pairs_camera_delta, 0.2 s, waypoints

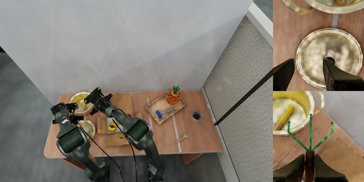R -226 84 1004, -25 9 97, 68 -69 24, 14. L -393 201 964, -6 51 86, 99 -11 13, 45. Camera 1001, 0 -56 -83

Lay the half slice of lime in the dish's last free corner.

R: position x=-26 y=+0 z=+4 rotation rx=-2.9 ry=+0.1 rz=-0.3 grip=-4 | L: position x=-27 y=-11 z=+7 rotation rx=+0.5 ry=+0.1 rz=+1.8 grip=+1
